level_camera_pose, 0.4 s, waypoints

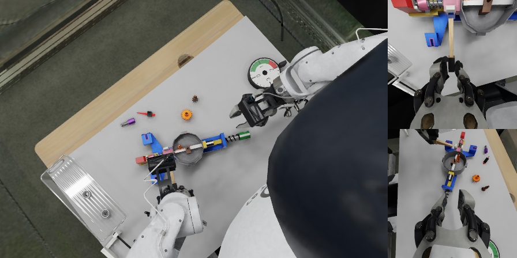R 117 964 201, -71 57 -40, -49 0 87, 27. L -50 1005 10, -6 97 25, 97 0 23, 14. Camera 1082, 0 98 18, 100 0 0
R529741300429557460451500587027 L487751253494597525597500523014

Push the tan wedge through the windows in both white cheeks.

R529741300429557460451500587026 L487753253494597525597500524000
